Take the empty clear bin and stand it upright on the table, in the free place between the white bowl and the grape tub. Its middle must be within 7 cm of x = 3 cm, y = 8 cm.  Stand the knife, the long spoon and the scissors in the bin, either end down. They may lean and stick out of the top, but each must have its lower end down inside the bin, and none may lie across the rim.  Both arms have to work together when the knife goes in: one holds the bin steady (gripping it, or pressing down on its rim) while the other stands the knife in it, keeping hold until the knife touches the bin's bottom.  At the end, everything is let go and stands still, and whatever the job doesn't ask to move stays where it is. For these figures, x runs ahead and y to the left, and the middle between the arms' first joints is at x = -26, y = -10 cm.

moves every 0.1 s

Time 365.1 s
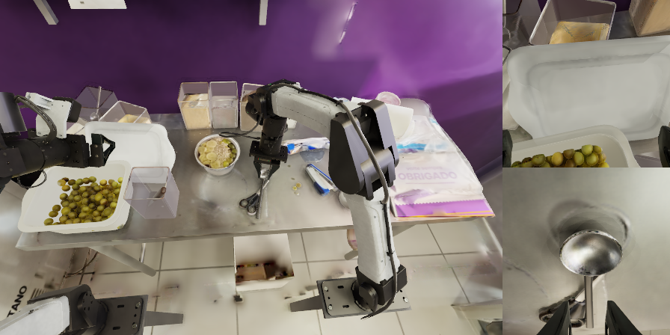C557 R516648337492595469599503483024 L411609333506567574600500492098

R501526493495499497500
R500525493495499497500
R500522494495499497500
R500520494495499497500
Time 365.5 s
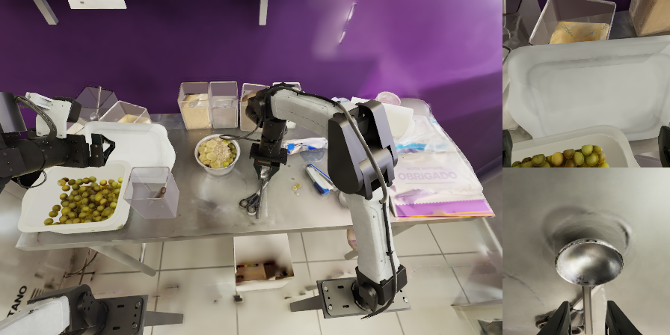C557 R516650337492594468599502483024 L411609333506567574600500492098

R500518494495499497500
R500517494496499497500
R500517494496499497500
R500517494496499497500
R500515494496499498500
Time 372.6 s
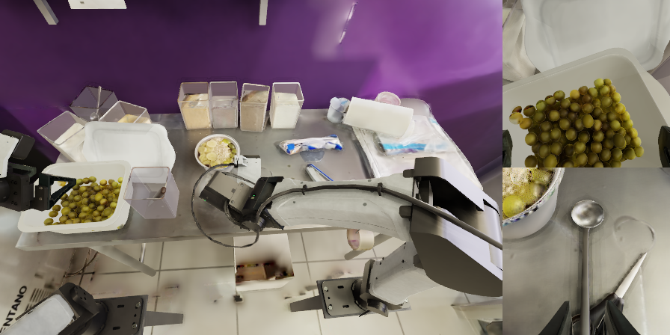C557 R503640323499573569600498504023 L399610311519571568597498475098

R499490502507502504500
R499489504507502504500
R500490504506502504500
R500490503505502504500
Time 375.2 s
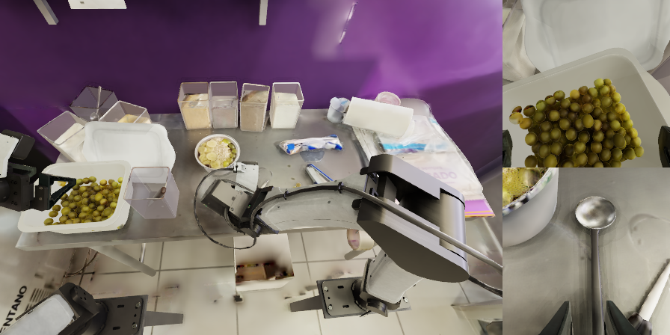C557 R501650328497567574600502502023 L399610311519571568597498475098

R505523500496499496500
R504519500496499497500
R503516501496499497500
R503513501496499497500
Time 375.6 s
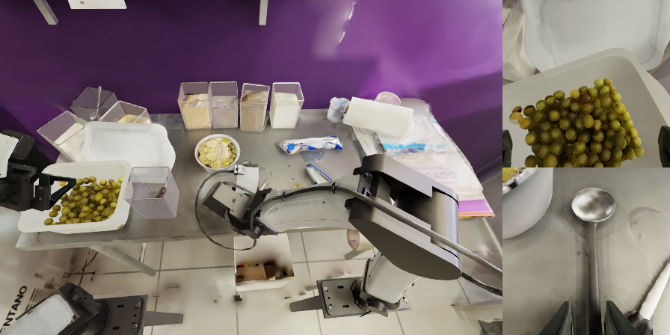C557 R502652327498568574600502502023 L399610311519571568597498475098

R503513500496499497500
R503513500496499497500
R503513500496499497500
R502511500497499498500
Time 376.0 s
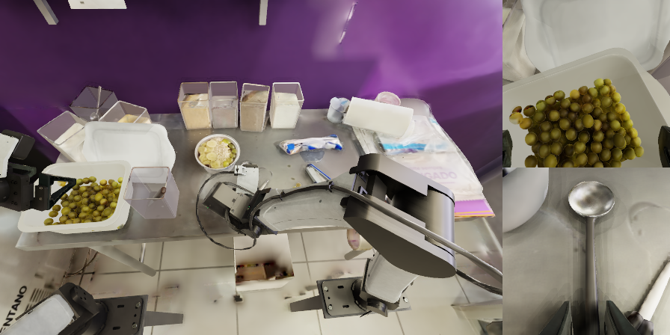C557 R502654327499569572600500502023 L399610311519571568597498475098

R501507500
R500503500
R500502499
R501502499
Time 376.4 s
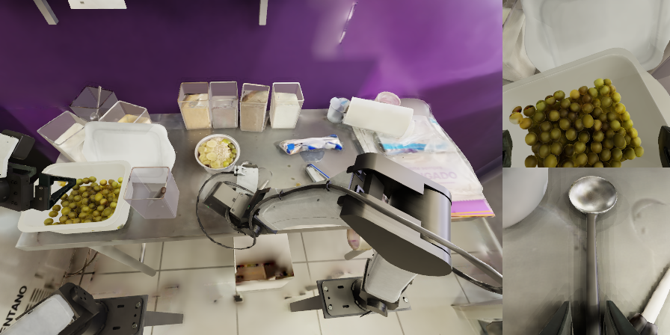C557 R502655328498570572600500503023 L399610311519571568597498475098

R501502499
R501502499
R501501499
R502501499
R502501499
R502501499
R502501499
R502501499499500499477
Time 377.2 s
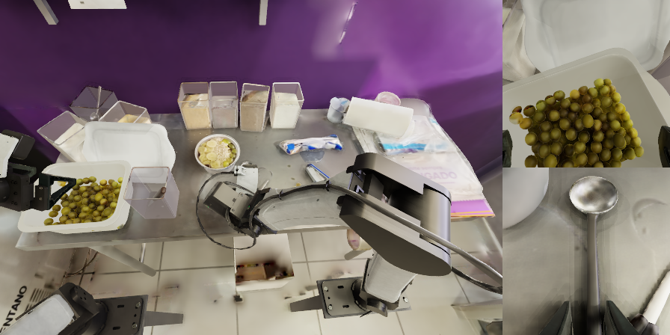C557 R502655328498570572600500503015 L399610311519571568597498475098

R502501499499500499477
R501500500500500499492
R501500500500500499493
R501500500500500499493
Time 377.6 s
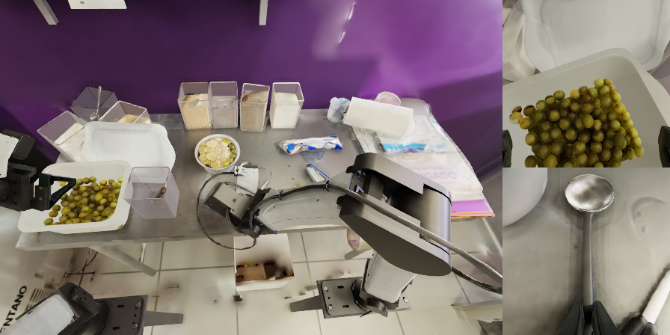C557 R502655328498570572600500503008 L399610311519571568597498475098

R507497497499500497493
R513494494497500495493
R523478488496500494493
R533462482496500494493
R525444479493502502493
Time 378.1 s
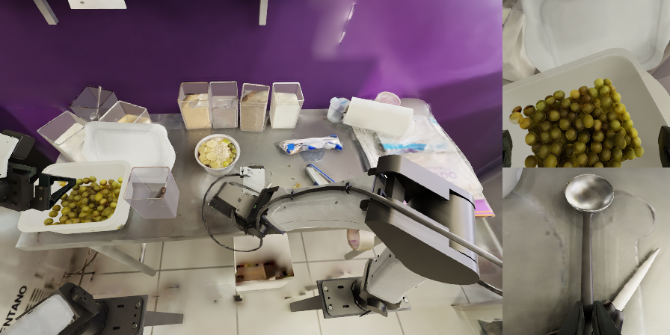C557 R509651323503574568600493503008 L399610311519571568597498475098

R512431480492504510493
R489434485490505517493
R472439488488506522493
R464450489486506523493
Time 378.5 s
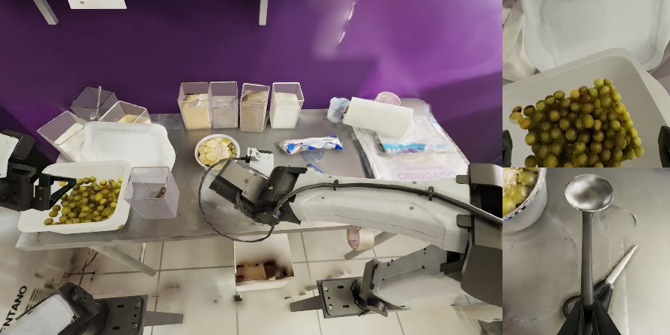C557 R506632320494580560600508500008 L399610311519571568597498475098

R462457488484506522493
R461460488483506522493
R460462488483506522493
R460464489482506522493
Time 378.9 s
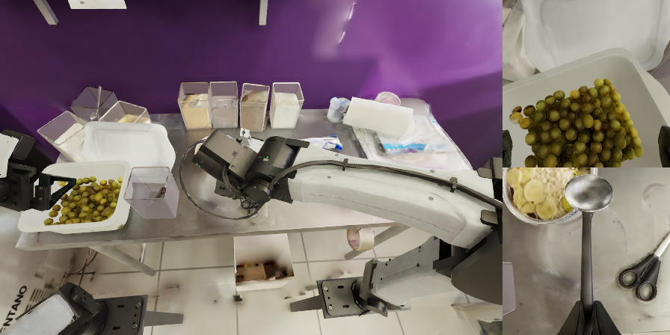C557 R494621317480586547596527492008 L399610311519571568597498475098

R460463489482506522493
R459462490482506522493
R459462490482506522493
R459463490481506521493
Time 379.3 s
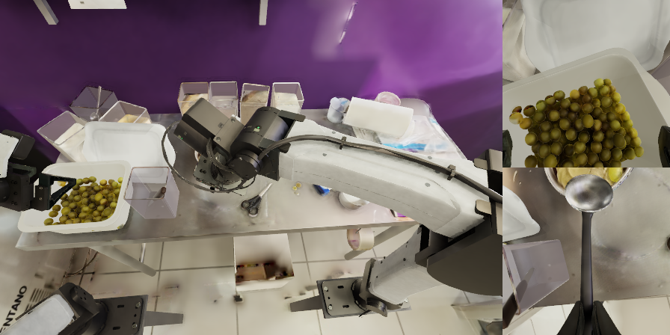C557 R483611314466588532589541481008 L399610311519571568597498475098

R459464491480507521493
R459465491479507520493
R460466491479507520493
R461467491478506519493
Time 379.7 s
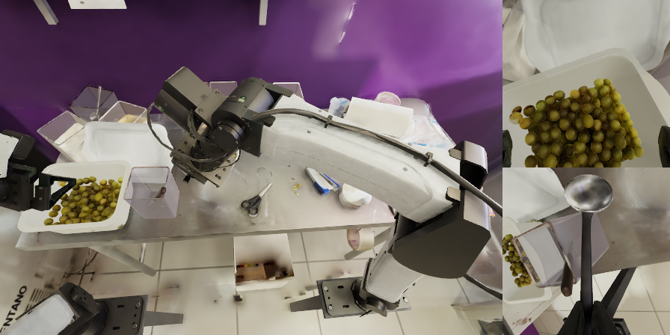C557 R471604312453587517580549465008 L399610311519571568597498475098

R462468492477506519493
R463470493476506518493
R464473494476506517493
R475478494483504513493
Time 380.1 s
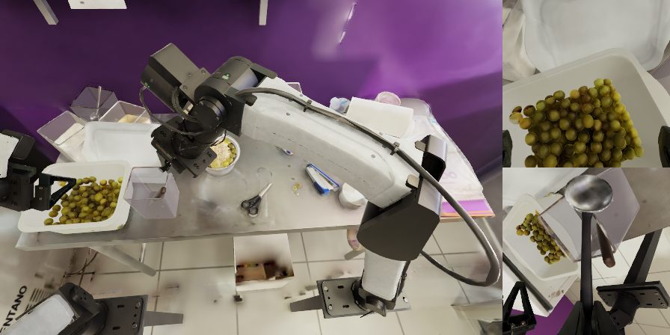C557 R462599311443582501570549448008 L399610311519571568597498475098

R476479495484504512493
R477479497485503512493
R474477501485504513493
R477481501486503511493
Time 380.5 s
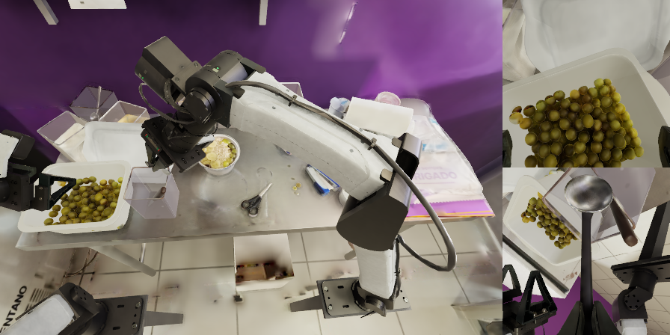C557 R456598311438578491564545438008 L399610311519571568597498475098

R481483500488502510493
R483483500490502509493
R485483500492501509493
R485482501493501509493
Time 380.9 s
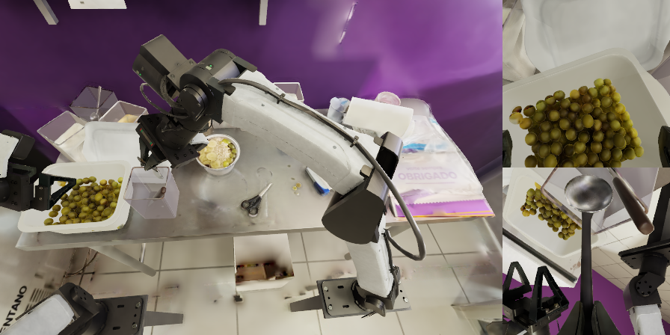C557 R452598311435574484561539431008 L399610311519571568597498475098

R486484501494501508493
R486484502494501508493
R488485501496501507493
R491485501498500507493
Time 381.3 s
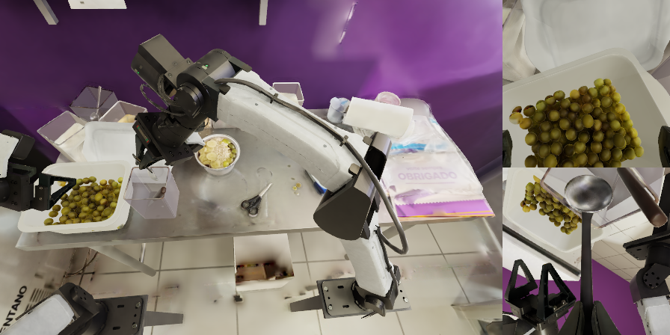C557 R450598312433572481559536428008 L399610311519571568597498475098

R493485501500500506493
R494484501501499506493
R494484501501499506493
R494485501501499506493
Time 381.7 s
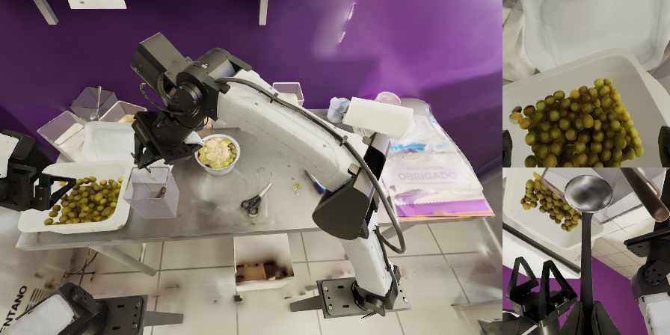C557 R450597311432571480559536428008 L399610311519571568597498475098

R495488501501500505493
R496492502501500504493
R496493502502500504493
R497494501502500503493
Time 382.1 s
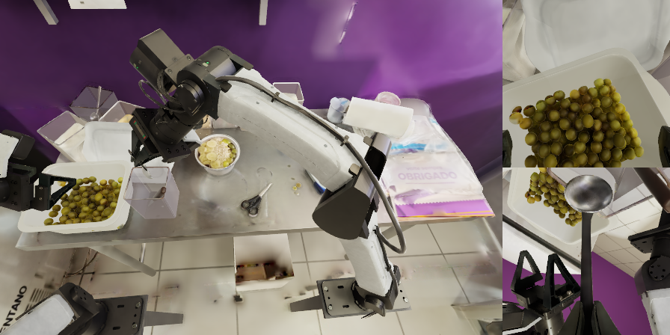C557 R448595312430569480558538428008 L399610311519571568597498475098

R499496501
R501497500
R502498499
R502498498
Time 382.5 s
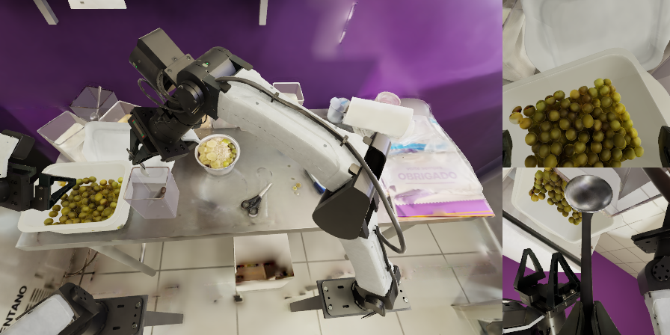C557 R448595312429568481557539428008 L399610311519571568597498475098

R502498499
R502497499
R502495499
R502495499
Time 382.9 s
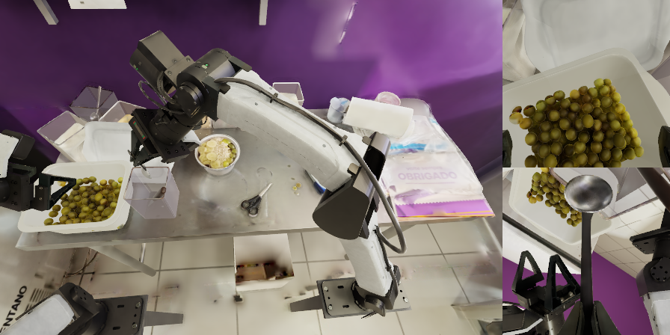C557 R448596312430568480558539428008 L399610311519571568597498475098

R501494499
R501496499
hold
hold
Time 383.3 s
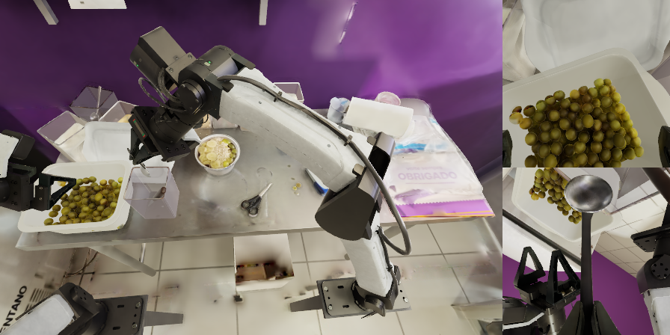C557 R448594312429568481557540428008 L399610311519571568597498475098

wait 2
R497504502498500500493
R495507503497500501493
R494520506494501499493
R494534509491501498493
R495546512488501496493
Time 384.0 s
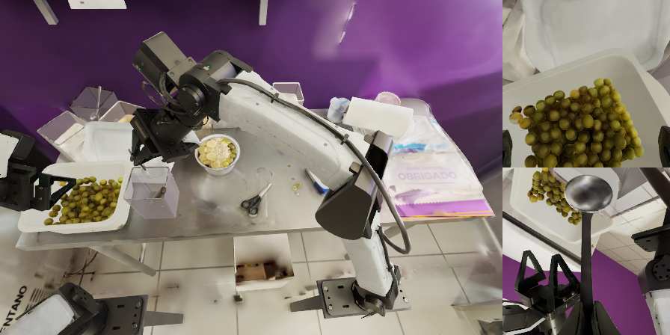C557 R448597313429567479556537426008 L399610311519571568597498475098

R494553513487502495493
R493555513487501494493
R492555511487501494493
R493550508488501494493
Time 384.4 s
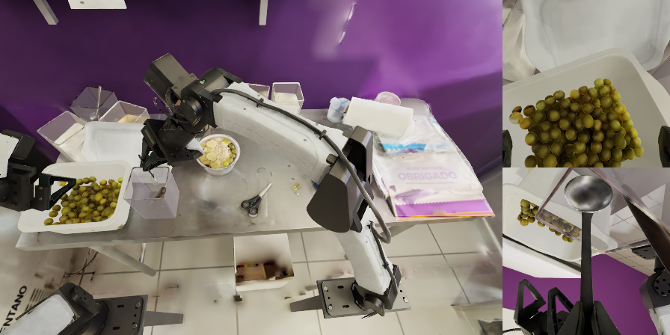C557 R447609317431568475556528422008 L399610311519571568597498475098

R495543506489501495493
R496537505490500496493
R497535504491500496493
R497534504491500496493
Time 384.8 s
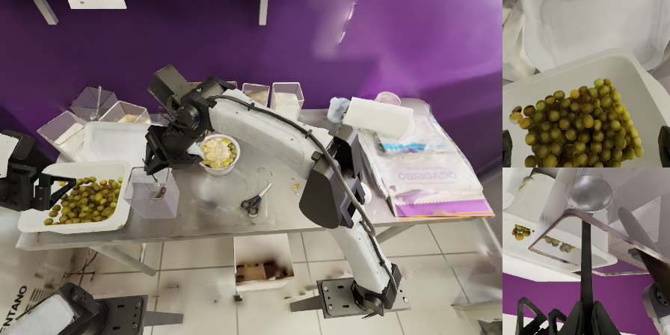C557 R446615318433568472556522420008 L399610311519571568597498475098

R498530503492500496493
R498528503493500497493
R498527503493500497493
R498527504493500497493
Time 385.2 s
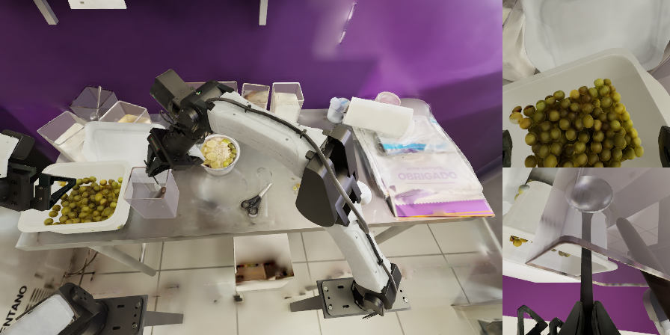C557 R446618319433568470556520419008 L399610311519571568597498475098

R498530504493500496493
R499527503494500496493
R499522502495500497493
R499516502496500498493
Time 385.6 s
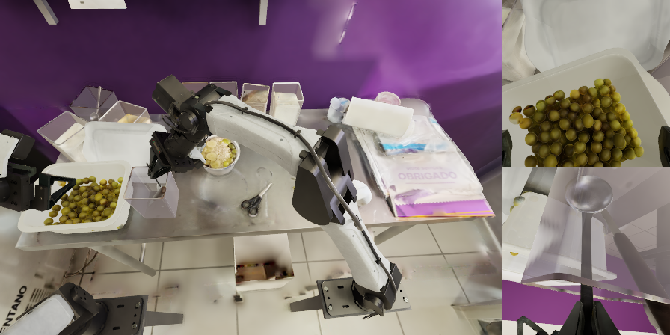C557 R446622320434568469556517419008 L399610311519571568597498475098

R499515501496500498493
R499515501496500498493
R499515502496500498493
R499514501496500498493
R499511501497500498493
R500504500
